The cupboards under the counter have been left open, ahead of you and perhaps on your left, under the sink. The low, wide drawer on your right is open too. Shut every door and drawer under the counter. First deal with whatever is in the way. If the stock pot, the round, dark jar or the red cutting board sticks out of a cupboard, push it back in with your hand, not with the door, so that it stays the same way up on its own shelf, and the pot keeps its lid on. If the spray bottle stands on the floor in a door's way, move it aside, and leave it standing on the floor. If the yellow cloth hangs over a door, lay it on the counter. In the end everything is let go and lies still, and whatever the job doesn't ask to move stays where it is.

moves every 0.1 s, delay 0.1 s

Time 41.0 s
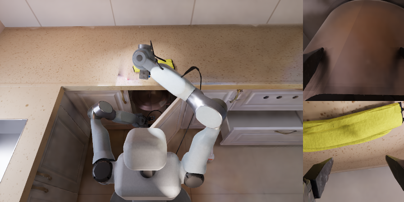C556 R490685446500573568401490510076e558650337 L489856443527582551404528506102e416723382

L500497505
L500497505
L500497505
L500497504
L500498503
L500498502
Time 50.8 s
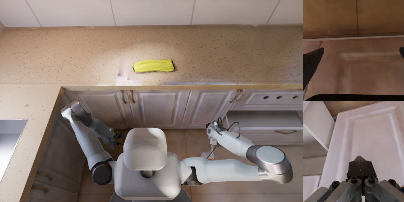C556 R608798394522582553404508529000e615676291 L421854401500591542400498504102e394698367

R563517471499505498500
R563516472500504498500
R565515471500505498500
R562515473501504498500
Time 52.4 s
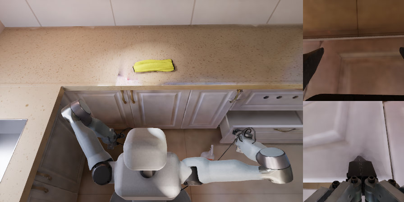C556 R656812393528575560407506536000e621685292 L421854401500591542400498504102e394698367

R501495546507498501500
R502494549508498501500
R502494548508498501500
R502494542507499500500
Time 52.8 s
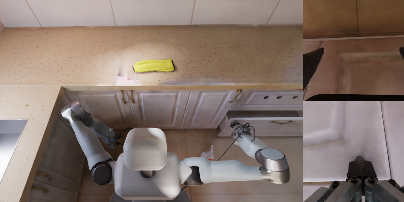C556 R656812410525570566406502534000e626696294 L421854401500591542400498504102e394698367

R502494536506499500500e508526506
R501496529505499501500e506521506
R501497524504500501500
R502497520504500500500
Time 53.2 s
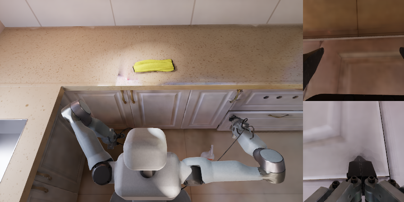C556 R655811422524566571405499532000e629705296 L421854401500591542400498504102e394698367

R502496518504500500500
R501497511
R501497505
R501496503
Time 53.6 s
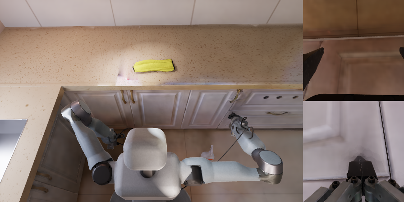C556 R655811427523564573405498532000e630712296 L421854401500591542400498504102e394698367

R501496503
R500496503
R500496503
R500496503
R500496503
R500496503
R500496503
R500496503
R500496503
R500496503
R500498494500500500500
R499500486499500500500
R497504465496500499540
R495507449494500500540
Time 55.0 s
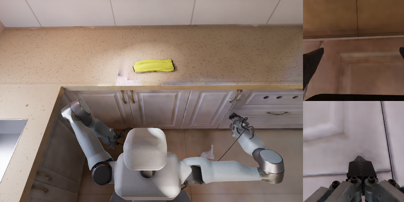C556 R656809424524563574406498533004e629706296 L421854401500591542400498504102e394698367

R496508442493500500540
R496507442494501500540
R496506456495501500540
R496505470496500500540e491481503
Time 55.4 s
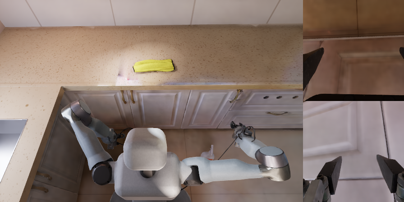C556 R656810404525568569406501533060e624690296 L421854401500591542400498504102e394698367

R497503486498500501533e495490504
R499505492498501501520
R499504496499500500509
R499503496
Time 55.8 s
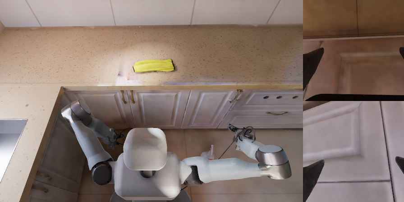C556 R656810399525569568406501533100e622686296 L421854401500591542400498504102e394698367

R499503496
R499504496
R500502498
hold
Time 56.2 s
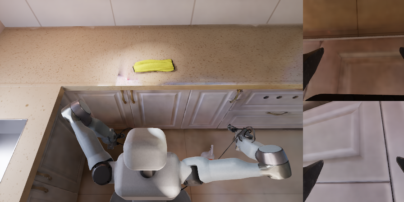C556 R655811399525569568406502533101e622686296 L421854401500591542400498504102e394698367

hold
hold
hold
hold
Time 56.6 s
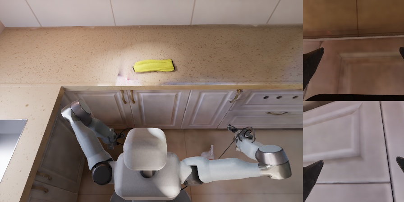C556 R655811398525569568406502533101e622686296 L421854401500591542400498504102e394698367

hold
hold
hold
hold
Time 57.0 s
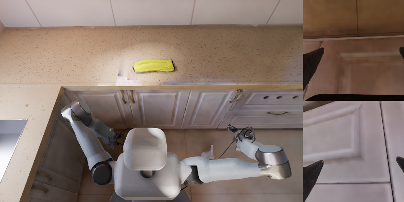C556 R655811398525569568406502533101e622686296 L421854401500591542400498504102e394698367

hold
hold
hold
hold
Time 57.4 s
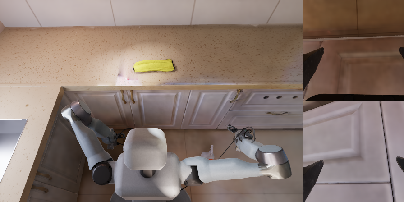C556 R655811398525569568406502533101e622686296 L421854401500591542400498504102e394698367

done
